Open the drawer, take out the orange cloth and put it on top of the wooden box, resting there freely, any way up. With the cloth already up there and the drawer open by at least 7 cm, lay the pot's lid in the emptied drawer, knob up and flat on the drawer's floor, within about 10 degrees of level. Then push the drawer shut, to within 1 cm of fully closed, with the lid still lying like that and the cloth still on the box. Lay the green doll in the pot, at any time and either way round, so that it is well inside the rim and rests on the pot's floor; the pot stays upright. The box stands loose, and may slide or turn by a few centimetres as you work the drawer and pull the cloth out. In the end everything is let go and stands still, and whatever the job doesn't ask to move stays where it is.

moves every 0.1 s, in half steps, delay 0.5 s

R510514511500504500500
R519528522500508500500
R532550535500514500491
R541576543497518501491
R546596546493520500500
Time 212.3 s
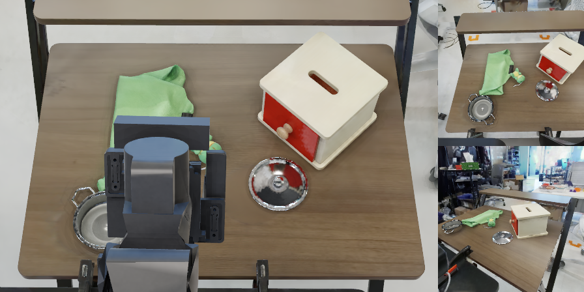C560 R481697341501568574600503496075

R537578535494516498500
R537568538498516499493
R540564542503518499494
R548576547501522498500
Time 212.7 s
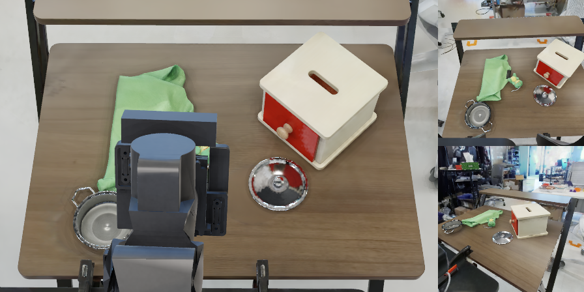C560 R484698345503565576600504493065

R541572536498518499500
R541574533497520498493
R543570537501520498494
R550578544501522498500
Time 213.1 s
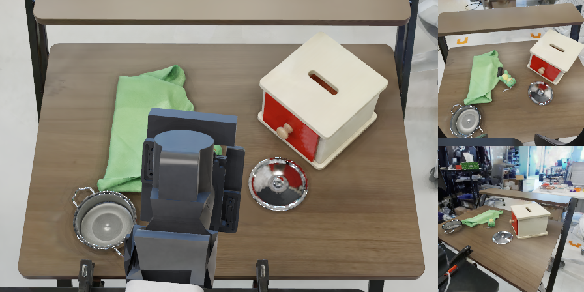C560 R489708351508567574599503486060

R542574531498520499500
R543576530496520500492
R542574534498520499494
R550580541500522500500
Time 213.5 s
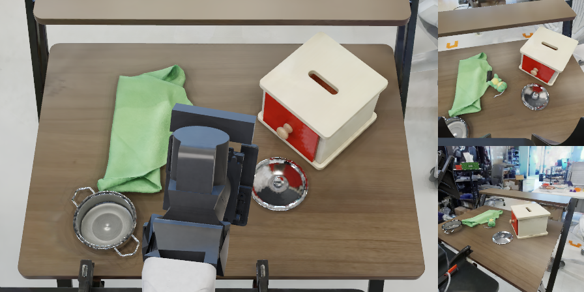C560 R494717358514566574598503479053

R542568531498520499500
R542560534501520498492
R544554542504520498494
R552560552506522499500
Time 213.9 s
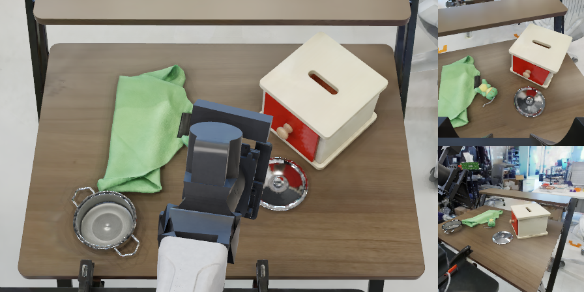C560 R500726365520565573596503471047

R545552541504520498500
R542550534504520498493
R537542531504518498495
R535540534504518498500
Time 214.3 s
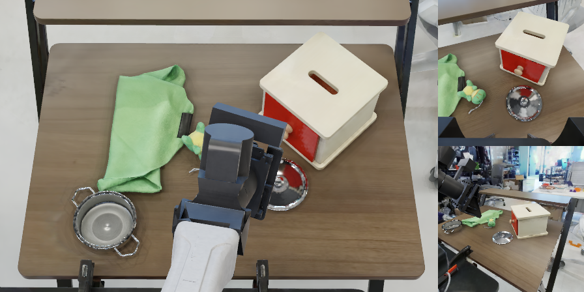C560 R506737370526567570593502463040

R535540527501516498500
R530538519500514500500
R522530510498512499500
R520528506498510499500
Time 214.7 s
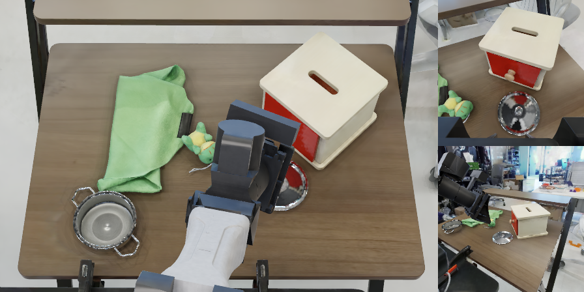C560 R511745376532566568590502456035

R518528505498510499500
R517530506498508499500
R518534505497510501500
R518534505497510501500
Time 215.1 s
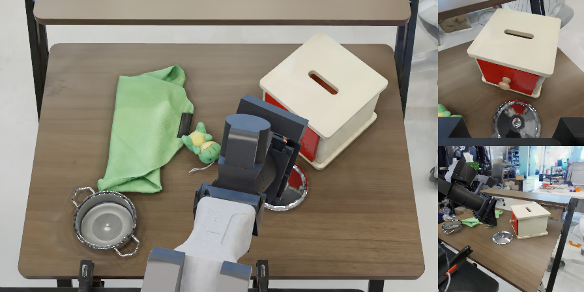C560 R515749381536565568588502452036

R516530501497508501500
R514526500496508500500
R513526499496508500500
R513524499496506500500
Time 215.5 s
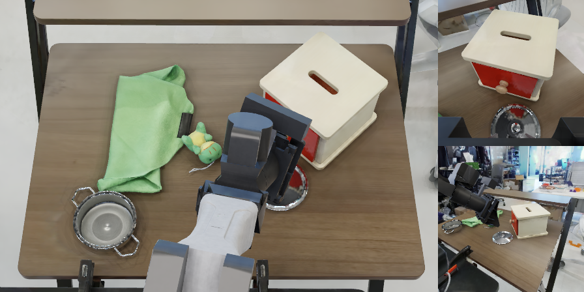C560 R516750383537564567586502450036

R510526495496506500500
R508526491494506501500
R508526491496506500500
R507526493496504500500
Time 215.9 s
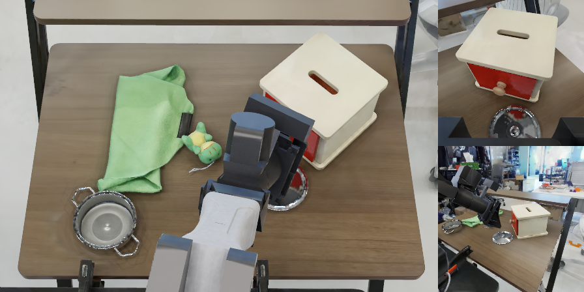C560 R518752384538564567586503448036

R507526493496504500500
R506524490494504501500
R505516492
R503506495
R500504496
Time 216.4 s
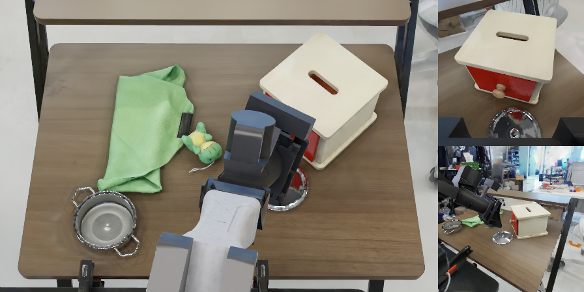C560 R518752385539563567585503448036

R498504496
R497504498
R497502498
R497502498
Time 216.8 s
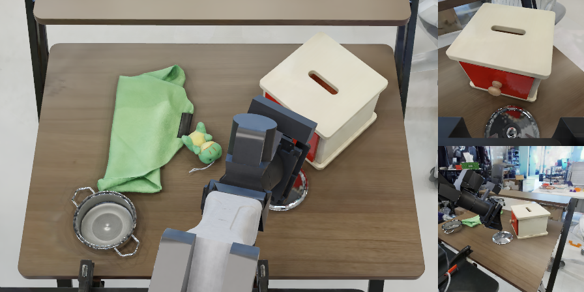C560 R519755384540564565584502446036

R497504498
R497502498
R499504497
R499502497
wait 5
R502514508
R508526514
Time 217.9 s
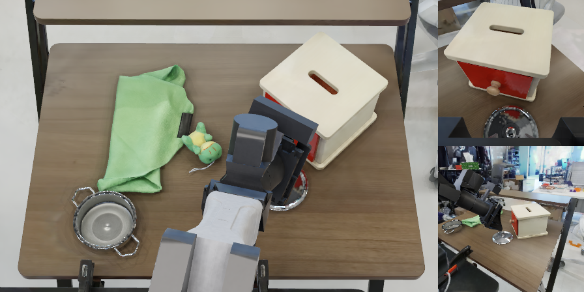C560 R519755384540565565584502446036

R509538520
R511534524
R512512526508500498500
R512498529511500498500
R511490531514498497500
R511488531514498497500
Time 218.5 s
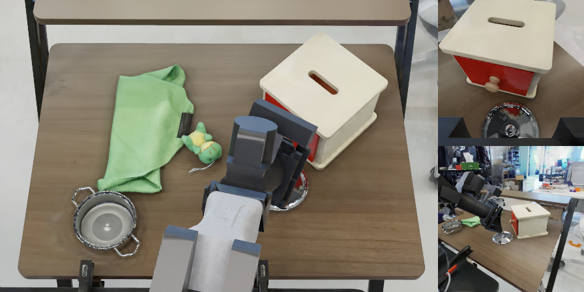C560 R519759383540567563584501446036

R510494525511498498500
R508498521511498498500
R506498520511498498500
R506496520511498498500
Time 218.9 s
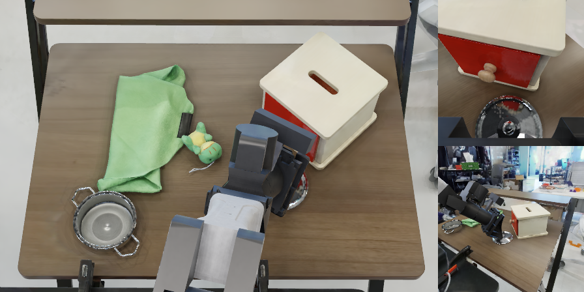C560 R519765383540569561584500445036

R504498517508498498500
R503500514506498499500
R502502511
R504504509
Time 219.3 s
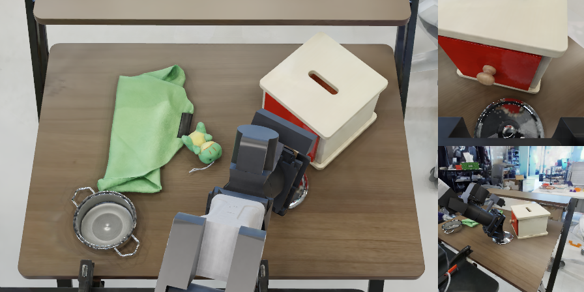C560 R520767384540568562584500445036

R504504509
R502504508
R503504507
R503504507
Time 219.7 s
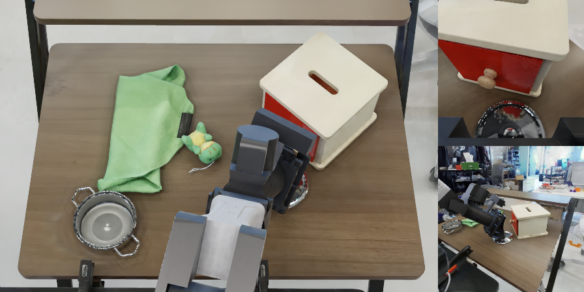C560 R520767386541566563584501445036

R501504506
R502504504
R502504501
hold
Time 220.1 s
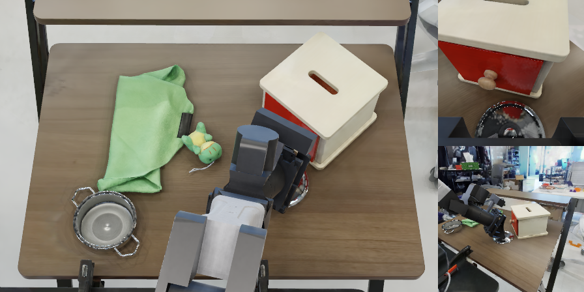C560 R521767386541565564584501445036

R499504497
R499504497
R499504497
R499504497
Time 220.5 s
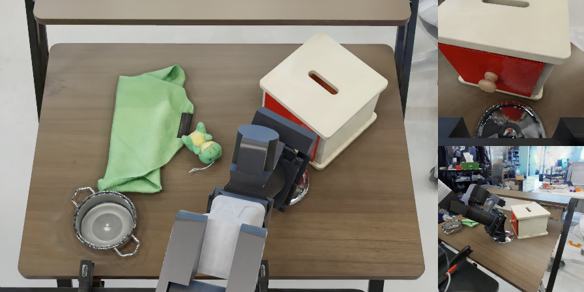C560 R521767387541564565584502445036

R499504497
R498504496
R499504497
R499504497
R499504497
R499504497
R499504497
R499504497
R499504497
R499504497
R499504497
R499504497
R499502497
R500500500
R502498501
R502496504
R504498505
R504498505
R503498502
R501498498500500500465
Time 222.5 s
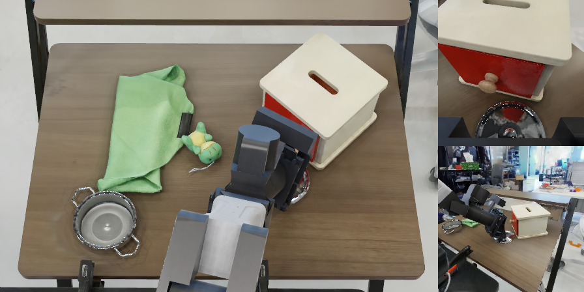C560 R521767387540564565584502446036

R499498497500500500465
R499498497497500501478
R500498496498502499487
R500498496498502499487
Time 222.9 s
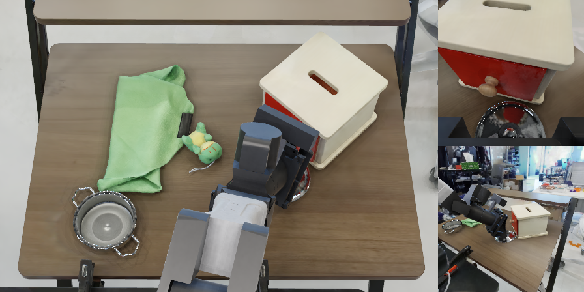C560 R522767388540564565584502446036

R500498496498502499487
R504478498501502498490
R506456499506502499490
R512446489
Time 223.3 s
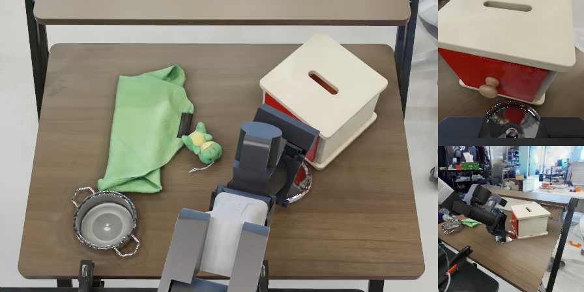C560 R521767389540564566584502446015

R517438480506502499490
R527438469509502496490
R531440466512504496490
R535442463517504496490
R538444467519504496490
R534454472519502496490
R531460482518502495490
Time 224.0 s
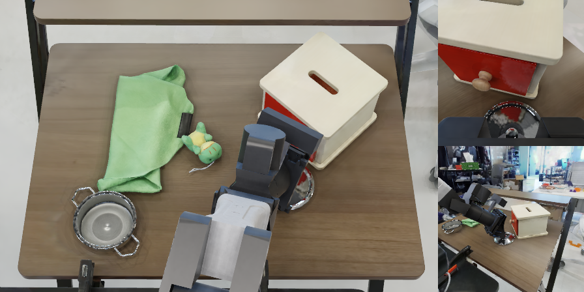C560 R523766384540567562584501445015

R524466492518500495490
R516468501516500494490
R514472500515500495490
R515476498513500494490
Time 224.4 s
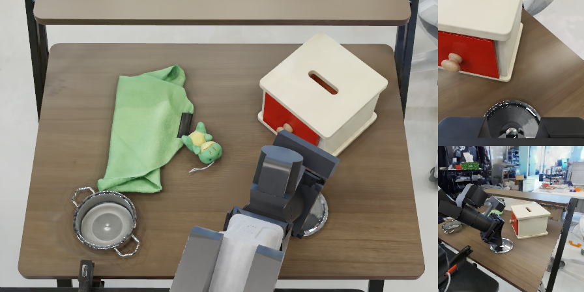C560 R527766373542570558581500442015

R515478495512500496490
R514478497510500495490
R509484496509500496490
R507490497508500498490
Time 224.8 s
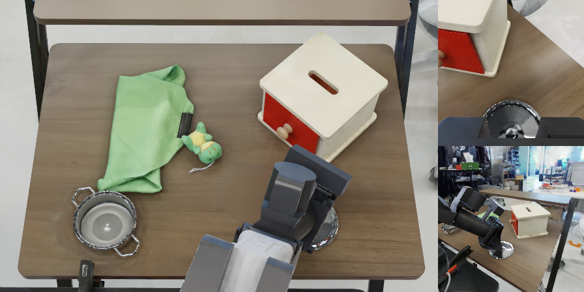C560 R531766368543569559581501441015

R507494497507498497490
R505496496506500499490
R505498496
R502498497
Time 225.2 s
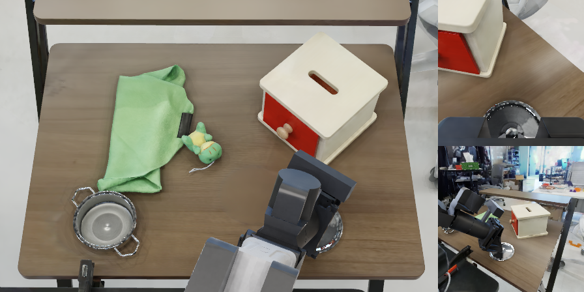C560 R532766367544567560580501441015

R502498497
R502498497
R502498497
hold
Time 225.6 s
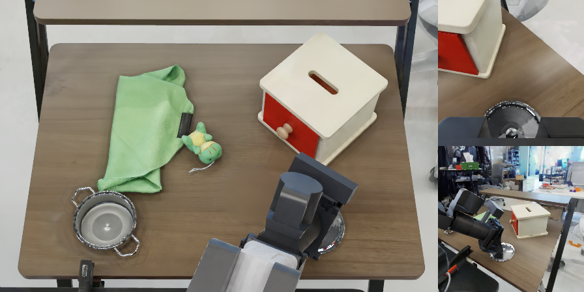C560 R533766367544566561581501441015

hold
hold
hold
hold
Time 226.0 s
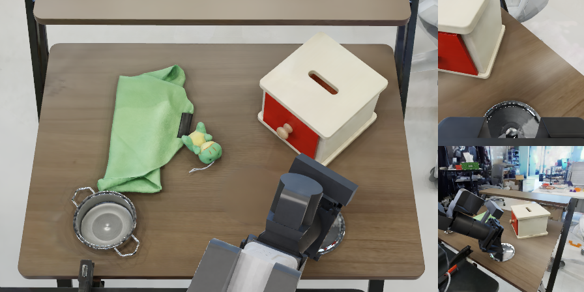C560 R533766367544565562581502441015

hold
R498498499500500500516
R498498499500500500516
R498498499500500500516
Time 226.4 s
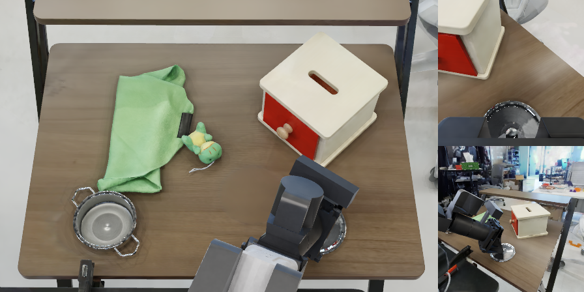C560 R534766367544564562581502441015

R495498504
R495498504
R495498504
R498488503
R499478502
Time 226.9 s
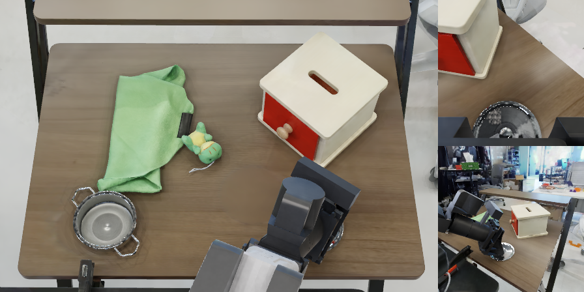C560 R534766366545565562580502440032

R497456505500500500504
R495436511503500499505
R480428542508504495506
R469420575514510492500
R470426585517510492500
R467430593520514491500
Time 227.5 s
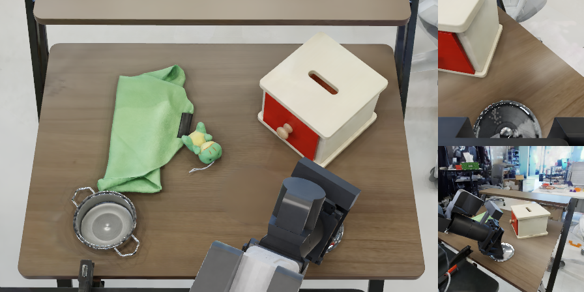C560 R534766365544566561580502440031

R471442586517520492500
R470452588515522491500
R466462587514522492500
R469472575513520494500
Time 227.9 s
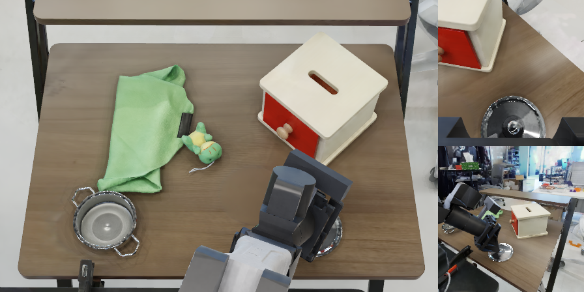C560 R529763366543570557580499440037

R477476561513520494500
R487474554513518494500
R492474550513516494500
R492472550515512495500
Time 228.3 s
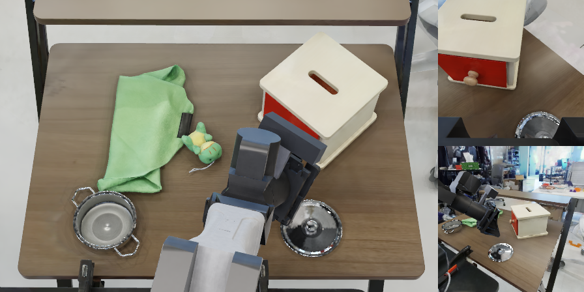C560 R522756378548566558577500436037

R493472548515510495500
R493474545514508497500
R492474547514508497500
R492474547514508497500
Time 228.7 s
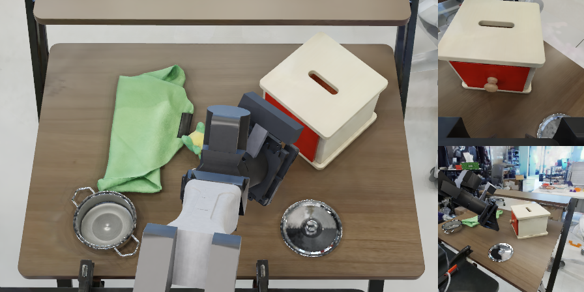C560 R516755384553565554573498432037

R493474545515506495500
R495476542515506495500
R496476540515504495500
R497478538515504498500
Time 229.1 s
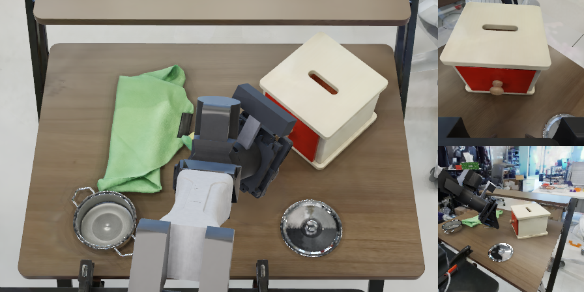C560 R515755387555565553571498429037

R499476539515504498500
R500476538515504498500
R499474539517502496500
R500474538517502496500
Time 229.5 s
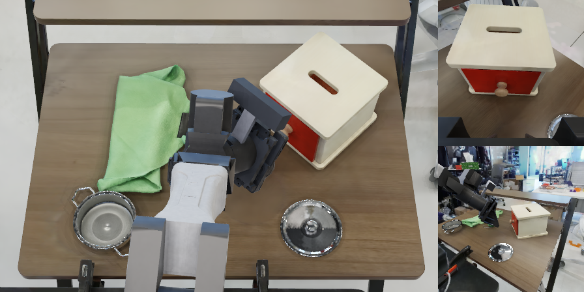C560 R514754388556565551569497428037

R500476538517502496500
R499476535515502498500
R499480528514500497500
R500486519510500499500
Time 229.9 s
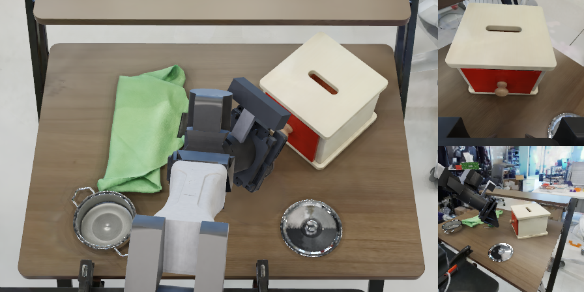C560 R513755388556565551569497427037

R502492508
R502498504
hold
hold
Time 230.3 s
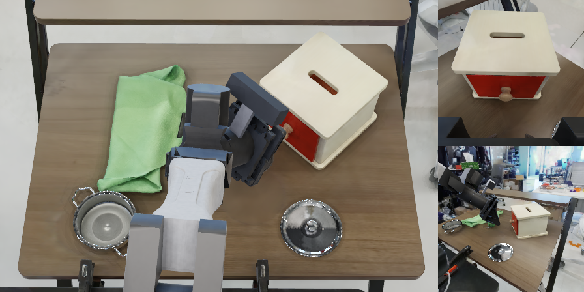C560 R513753392557563553568499427037

hold
hold
R511510509496500502500
R522518521494500506500
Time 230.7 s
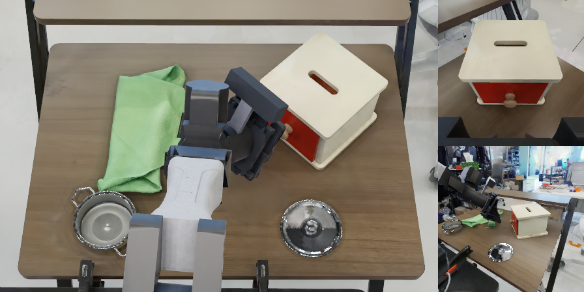C560 R513751394558560555568501427037

R537530535490500508500
R551540539486498510500
R542538520485498509500
R532534506483496508500
R517528499484494506500
R508520503488494504500
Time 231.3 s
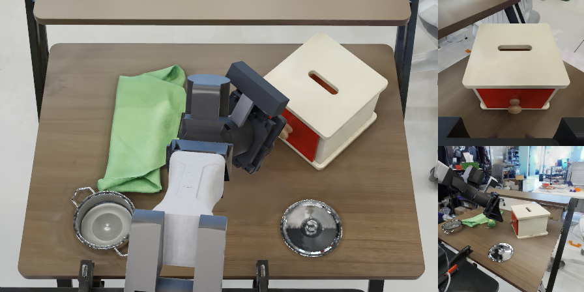C560 R514751398558560556568503427037

R503518499489494502500
R498516492489494502500
R498516489491494504500
R496516488491494504463
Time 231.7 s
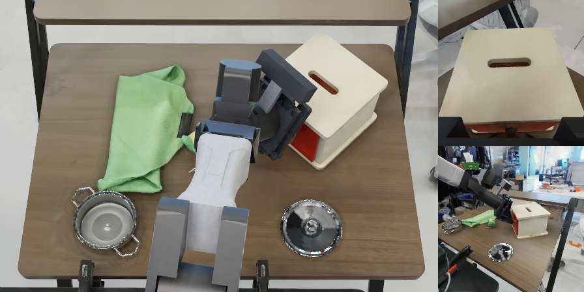C560 R523755404557562553566504425037

R496514488491496504463
R496514488492496502477
R496514488492496502481
R496514488492496502481
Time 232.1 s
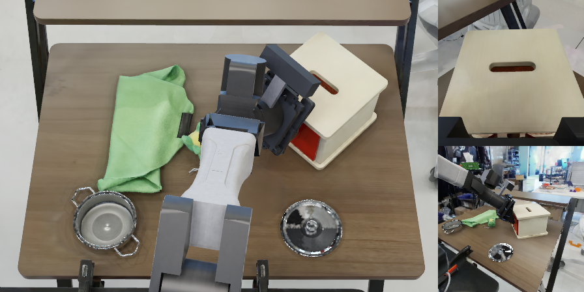C560 R524755406556563553567503426037

R496514488492496502481
R488512478492498502490
R477512469492498502490
R455510448492498502490
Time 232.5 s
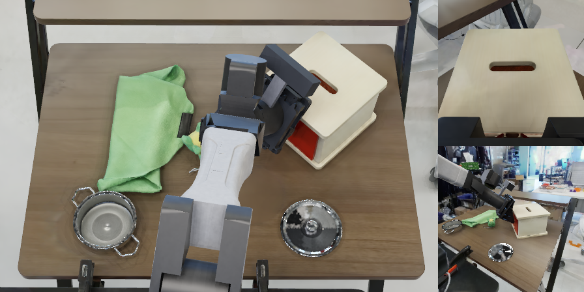C560 R524755406556564553567503426020

R444508428492498502490
R443508433492500502490
R448506441
R457504449
R457504451
R461504454
R470502465
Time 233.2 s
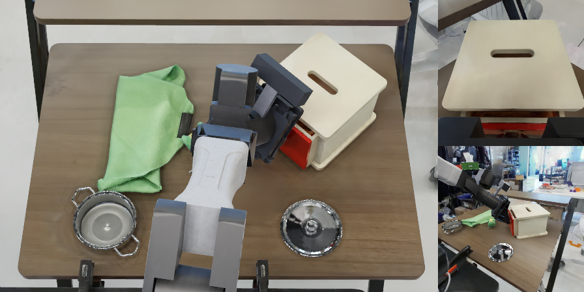C560 R519755400554565554569503427020

R474502467
R477502469
R477502469
R477500469
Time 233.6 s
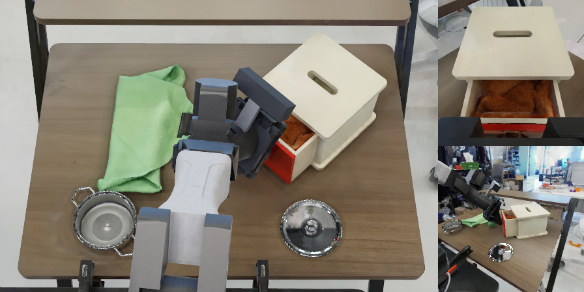C560 R513755394553566553569503427020

R477500469
R479500473
R483500475
R485500476
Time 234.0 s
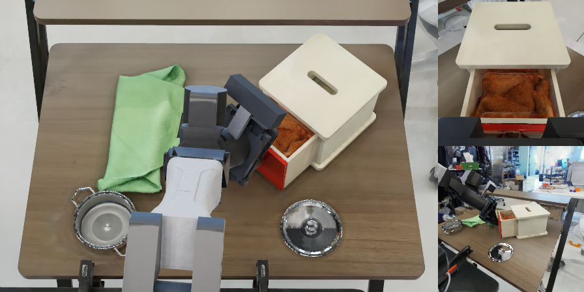C560 R510755391553566553569503427020

R485500479
R489500481
R490498482
R490498482
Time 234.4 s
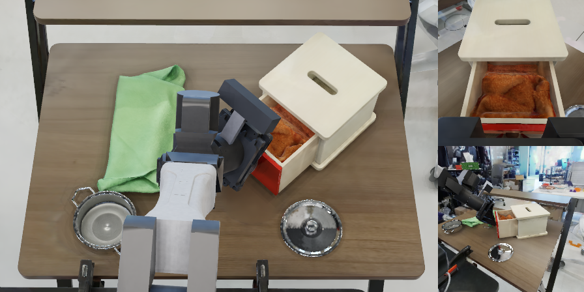C560 R508755389554566553568503427020

R490498482
R492498483
R498498489
R502498494
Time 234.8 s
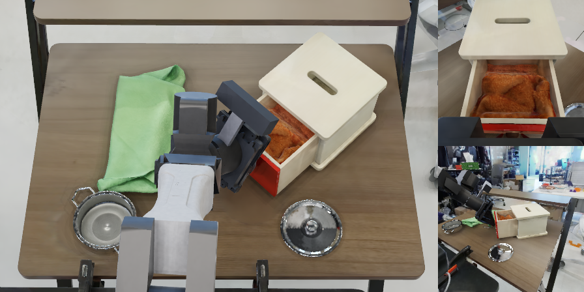C560 R507755389554566553568503427020

R503498495
R503498495
R503500495
R505500496
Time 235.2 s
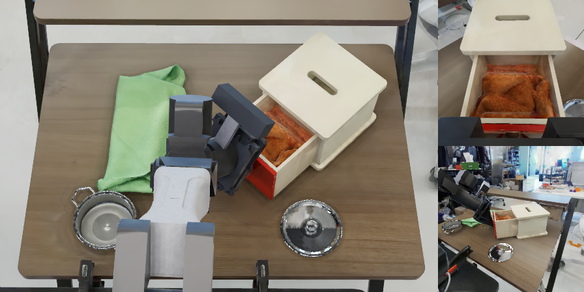C560 R506755387554566552568502427020

R505500496
R505500496
R505500496
R505500496
R504500498
R504500498
R504500498
R504500498
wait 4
R503500499501502498518
R503500499501502498518
R503498499501502498518
R495492516510500504500
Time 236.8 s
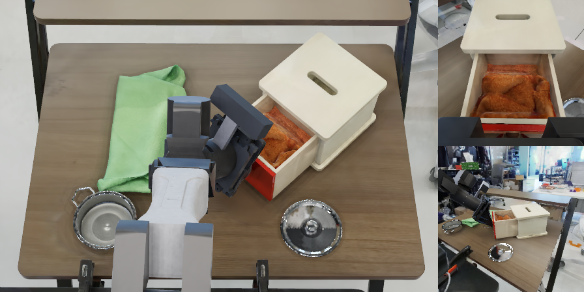C560 R505755387554566552568502427020

R492482531516500508500
R492482531516500508500
R492482531517500506500
R485470524516500508500
R481458514515498507500
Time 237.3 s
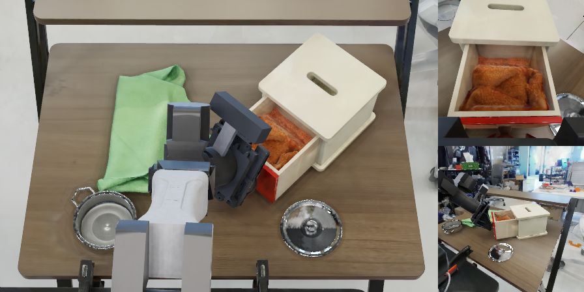C560 R507758382557568547568494427038

R479424503505498510519
R476392497496498514519
R497390508486498522524
R517400522477498528511
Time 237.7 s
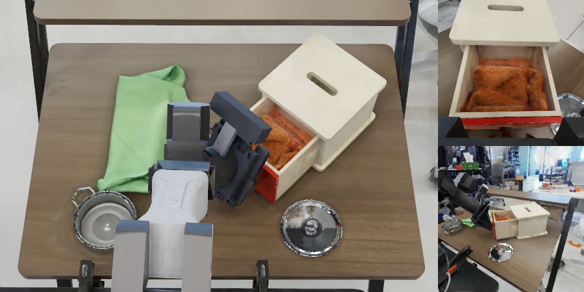C560 R507757383556567548568495427038

R538454526468498532511
R558522518455500533500
R548600495446498532500
R527638477440494531500
